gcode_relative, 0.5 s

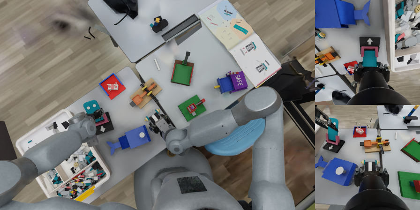R 350 86 19, 42 26 -87, 53 -85 0, 66. L 412 392 76, 36 9 -93, -25 97 0, 69. Camera 257 85 1165, 14 -2 -99, -10 -100 0

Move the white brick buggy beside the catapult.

T2 G91 G1 X-23.9 Y-6.1 Z14.4 A3.9 B-16.3 C-0.3 S66.6
